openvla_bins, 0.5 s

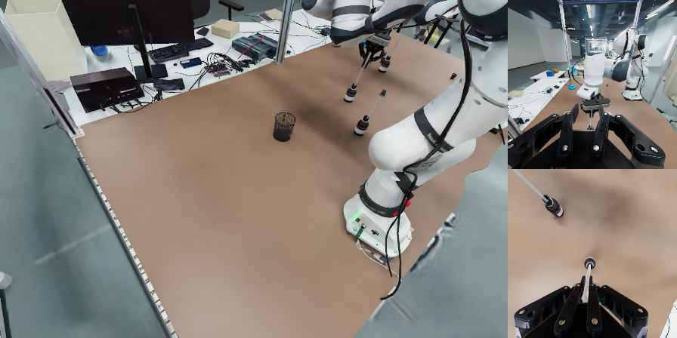R 531 -500 1196, -11 62 78, -82 -50 28, 10. L 398 -563 915, 71 -25 66, 65 61 -46, 47. Camera 755, 8 -64 -76

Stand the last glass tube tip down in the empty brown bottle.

127 134 135 128 128 128 0 128 128 128 128 128 128 134
